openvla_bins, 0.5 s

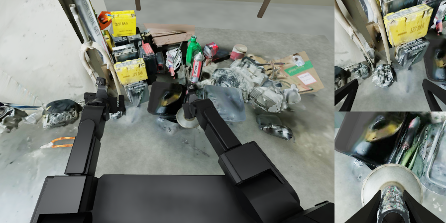R 109 -7 720, -12 5 99, 97 -22 13, 34. L -251 -64 642, -9 -44 89, 99 6 13, 99. Base. Camera 780, 0 -53 -85

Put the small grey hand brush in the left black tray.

128 128 128 128 128 128 0 128 128 128 128 128 128 255 134 110 118
